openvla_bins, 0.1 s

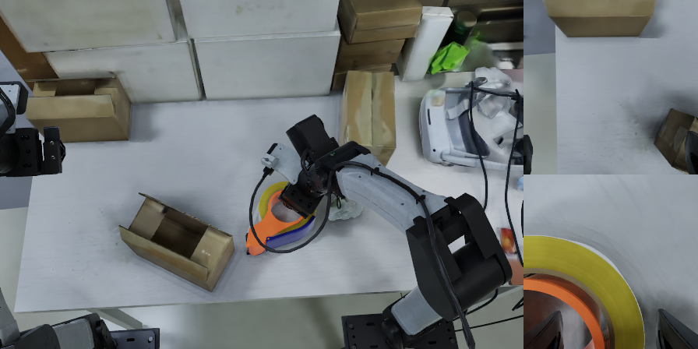R 69 36 1015, -27 22 94, 53 -78 34, 60. L -362 -34 775, -2 -5 100, 100 -5 1, 98. Camera 990, 0 -40 -92

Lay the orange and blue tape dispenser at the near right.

128 128 127 129 127 128 135 128 128 128 128 128 128 255
